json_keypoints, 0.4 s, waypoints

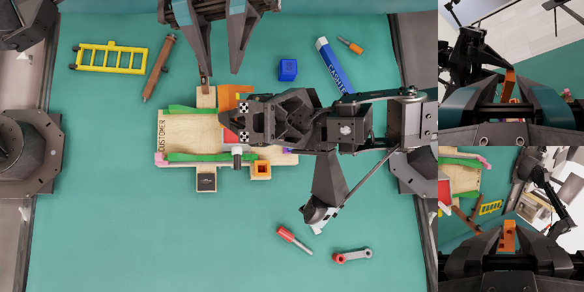R -2 -4 285, 20 80 -57, -30 60 74, 18. L 50 11 328, -96 -3 -29, 9 92 -39, 28. Camera -130 10 673, 22 0 -98, 0 -100 0
{"right": {"points": [-25.7, -100.3, 352.7, 3.5, -15.5, 270.8, -7.9, 7.1, 298.7]}, "left": {"points": [165.1, 13.9, 362.6, 52.5, 32.8, 318.4, 48.1, -11.3, 336.9]}}

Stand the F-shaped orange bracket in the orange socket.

{"right": {"points": [-41.1, -97.4, 372.0, -16.6, -0.4, 305.0, -25.2, 10.0, 319.8]}, "left": {"points": [175.6, 11.5, 368.5, 63.1, 35.8, 326.7, 55.6, -5.5, 351.3]}}
